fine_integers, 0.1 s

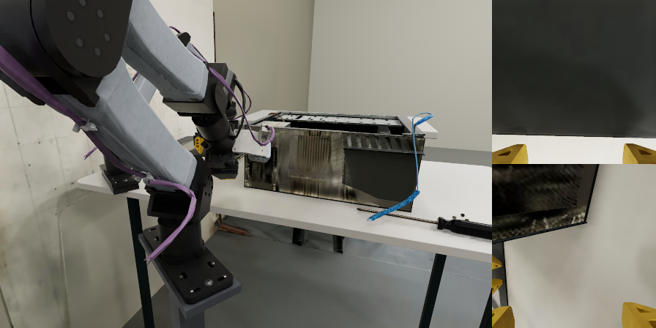R 195 -63 102, 56 50 -66, -43 -51 -74, 54. L 322 307 22, -29 -18 -94, 60 -80 -3, 46. Camera -134 -599 289, 54 78 -30, 82 -57 0
19546,-6309,10205,-21837,8543,-4822,5358,32198,30731,2226,28575,9676,-5136,4622

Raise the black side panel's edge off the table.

20323,-3418,11175,-20847,8619,-5071,5434,35094,33167,4977,28930,9728,-3126,4614
